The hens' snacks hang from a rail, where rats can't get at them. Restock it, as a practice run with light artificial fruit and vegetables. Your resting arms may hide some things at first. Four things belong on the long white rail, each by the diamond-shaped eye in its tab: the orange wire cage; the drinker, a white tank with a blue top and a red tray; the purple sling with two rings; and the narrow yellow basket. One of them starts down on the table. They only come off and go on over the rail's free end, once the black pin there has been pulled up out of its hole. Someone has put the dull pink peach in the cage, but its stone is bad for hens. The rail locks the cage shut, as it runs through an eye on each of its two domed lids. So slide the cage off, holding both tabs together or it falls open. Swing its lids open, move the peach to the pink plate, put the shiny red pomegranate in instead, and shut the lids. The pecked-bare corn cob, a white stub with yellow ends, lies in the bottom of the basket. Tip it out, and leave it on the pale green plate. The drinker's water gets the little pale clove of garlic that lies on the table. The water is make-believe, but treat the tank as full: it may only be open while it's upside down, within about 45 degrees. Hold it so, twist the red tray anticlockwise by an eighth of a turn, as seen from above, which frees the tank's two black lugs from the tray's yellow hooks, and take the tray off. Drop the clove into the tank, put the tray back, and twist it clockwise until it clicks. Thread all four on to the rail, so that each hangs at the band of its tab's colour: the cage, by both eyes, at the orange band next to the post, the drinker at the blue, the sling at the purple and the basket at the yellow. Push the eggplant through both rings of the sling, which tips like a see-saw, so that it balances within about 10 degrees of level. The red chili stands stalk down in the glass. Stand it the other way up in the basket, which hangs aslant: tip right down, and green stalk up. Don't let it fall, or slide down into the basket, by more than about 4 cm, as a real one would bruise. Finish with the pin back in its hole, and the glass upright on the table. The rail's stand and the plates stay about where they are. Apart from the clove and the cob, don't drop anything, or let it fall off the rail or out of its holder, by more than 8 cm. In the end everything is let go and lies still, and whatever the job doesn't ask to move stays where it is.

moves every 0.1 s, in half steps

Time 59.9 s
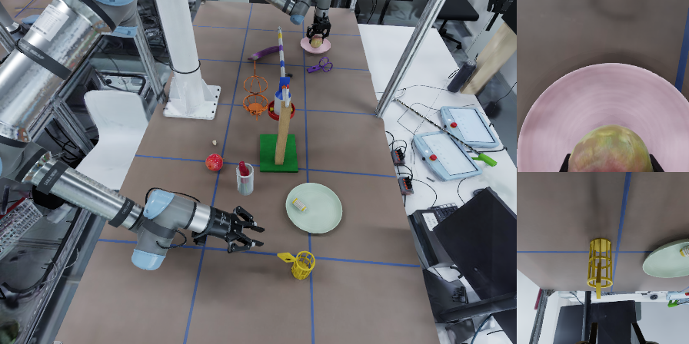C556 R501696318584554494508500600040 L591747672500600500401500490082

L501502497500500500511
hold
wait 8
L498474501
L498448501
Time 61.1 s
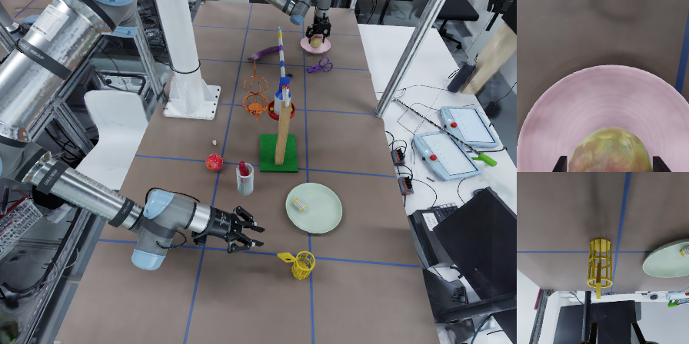C556 R501696318584554494508500600040 L591747672500600500401500490088

L492404495502502499500
L489368493502502496500
L453366456503504486500
L416376422503506475500
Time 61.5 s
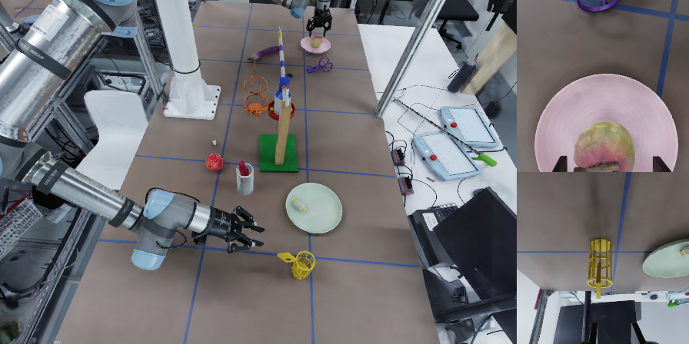C556 R501696318584554494508500600040 L589734669502600500400502491088

L384390393502508464500
L360404369498508457500
L349410358490506452500
L344412349483504452500
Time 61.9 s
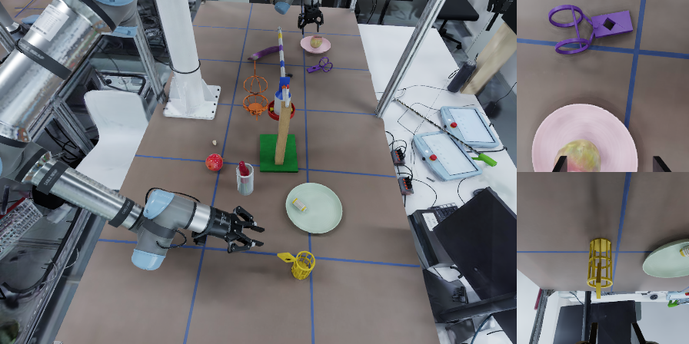C556 R501696318584554494508500600040 L574722655518598500402518494088

L342412346471502452500
L340410344463500454500
L340410344454496458500
L339410342446494460500
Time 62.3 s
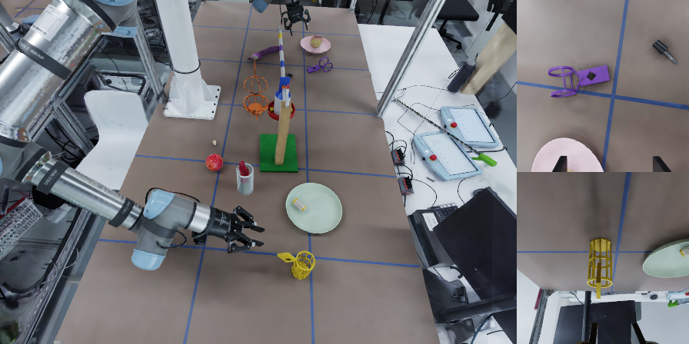C556 R501696318584554494508500600040 L555712636537592487407536491088

L339410342437492465500
L339408342430490470500
L343408340423488477500
L344410337417486482500
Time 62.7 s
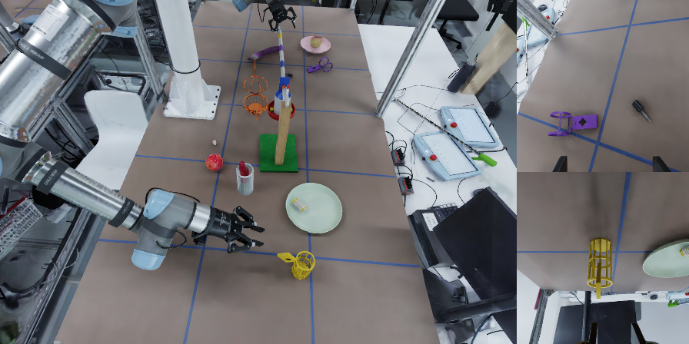C556 R501696318584554494508500600040 L536702617550579464413544476088

L361418324410482491500
L377426312405482497500
L409440298401480506500
L435452284398480513500
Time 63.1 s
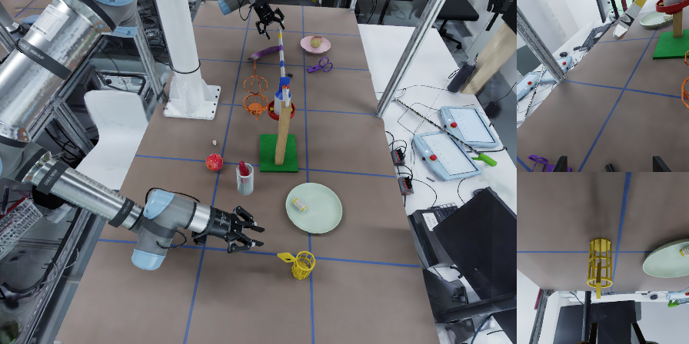C556 R501696318584554494508500600040 L521694594555559441417533455088

L460468279402480519500
L478478277408482523500
L490486282432486520500
L497492287456490512500
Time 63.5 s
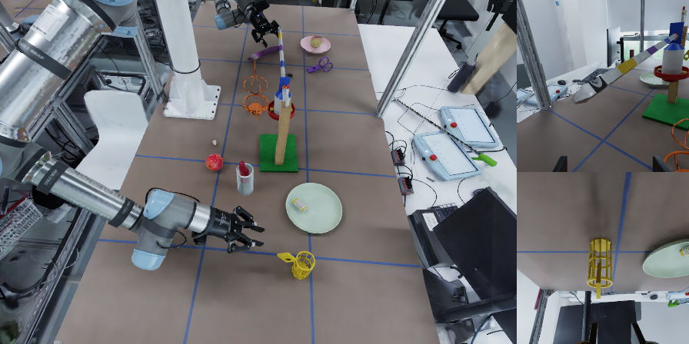C556 R501696318584554494508500600040 L518691567556539427419507441088

L502494291475494508500
L503496292489498504500
L504498294
L507498295
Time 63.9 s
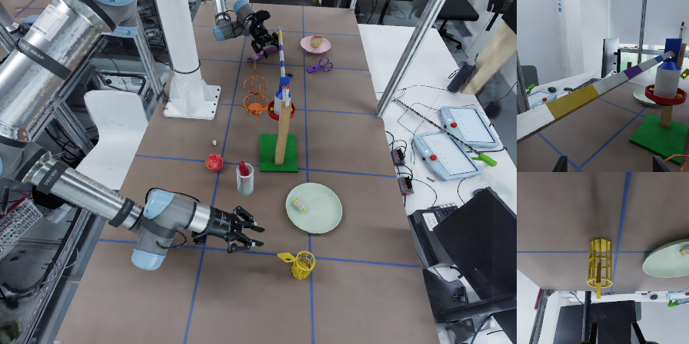C556 R501696318584554494508500600040 L518690542556534425420500440088

L507498295
L507498295
L507498295
L508498297
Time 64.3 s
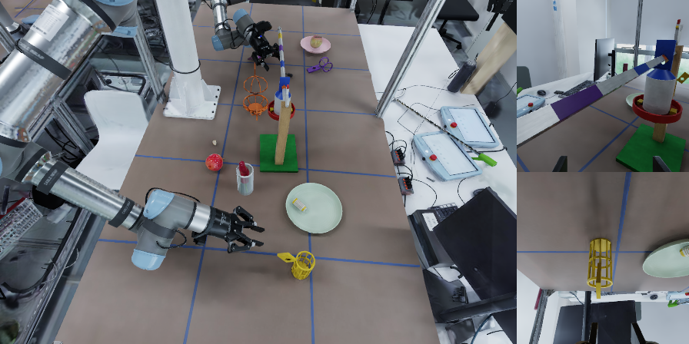C556 R501696318584554494508500600040 L519690517556534425420500440088

L506498300
L506498305
L505498334
L504498360
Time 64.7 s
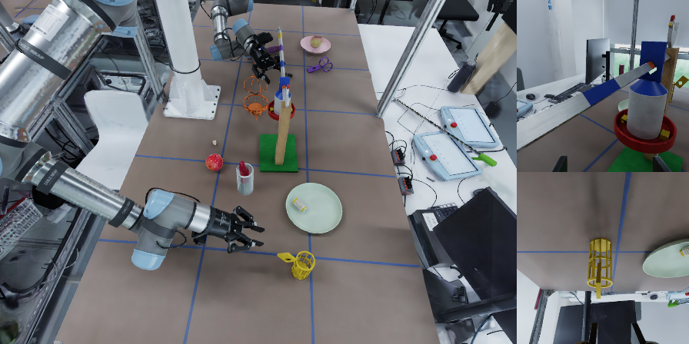C556 R501696318584554494508500600040 L520690494556534425420500440088

L503498405
L502500441
L502500468
L501500486
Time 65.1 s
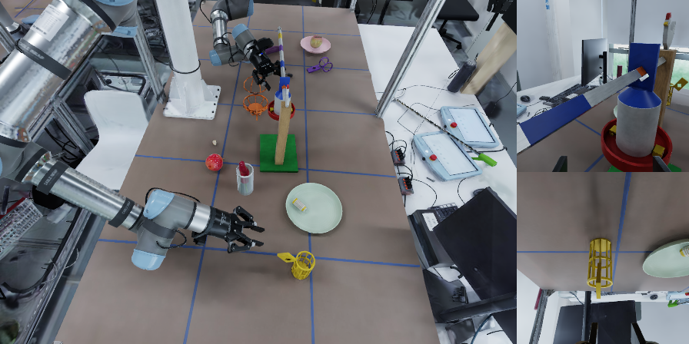C556 R501696318584554494508500600040 L520690485556534425420500440088

L500500493
hold
hold
hold
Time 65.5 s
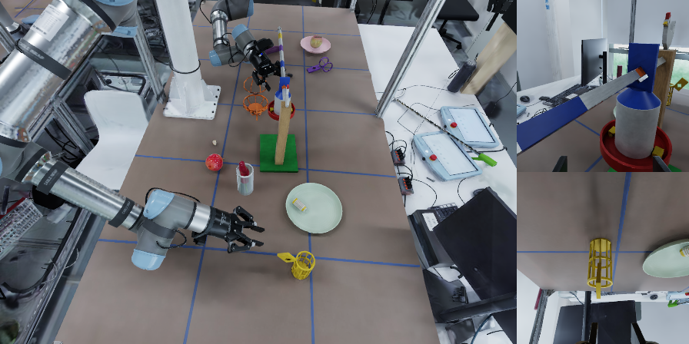C556 R501696318584554494508500600040 L520690484556535425420500440088

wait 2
L502498476
L503498451
L504496421
L505494399502500499500
L506494389
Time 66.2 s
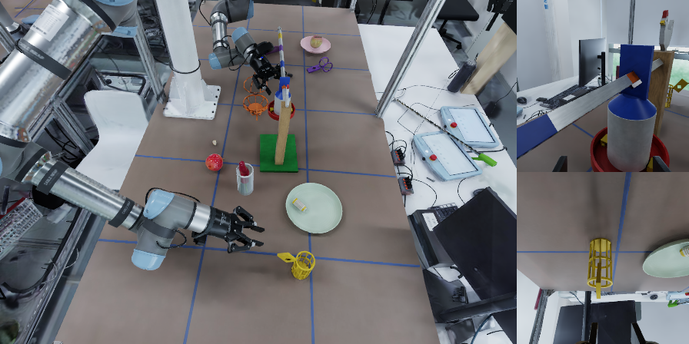C556 R501696318584554494508500600040 L520690478556535425420500440088

L509496387
L513502406
L519506423
L521508443
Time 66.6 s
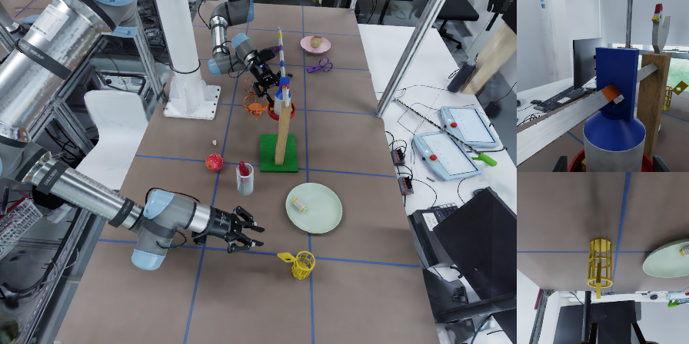C556 R501696318584554494508500600040 L522690464556535425420501440088

L523510456
L520506471
L513504483
L508502490500500500460
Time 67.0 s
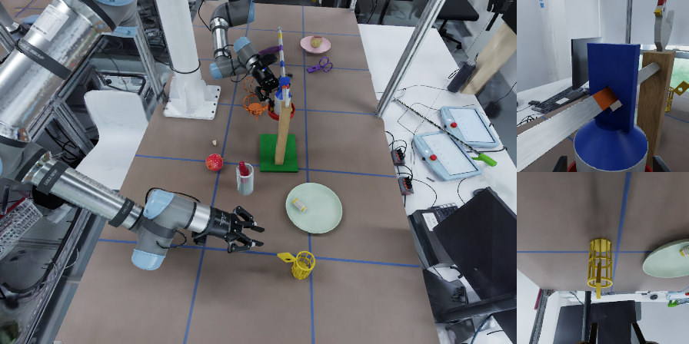C556 R501696318584554494508500600040 L524691460557535425420501440088

L507500496500500500460
L503498498500500500460
hold
L501498502500500500460
